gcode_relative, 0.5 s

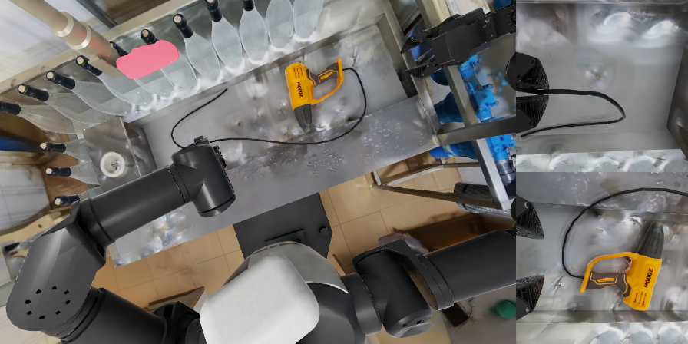R 453 -504 290, 22 23 -95, 97 9 24, 41. L 457 101 189, 43 20 -88, 90 -1 43, 5. Camera 287 -98 921, 4 8 -100, -33 -94 -9

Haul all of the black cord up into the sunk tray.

T1 G91 G1 X0.0 Y0.0 Z0.0 A0.0 B0.0 C0.0 S41.9
T2 G91 G1 X2.0 Y14.1 Z-26.5 A1.3 B1.6 C-0.4 S0.0
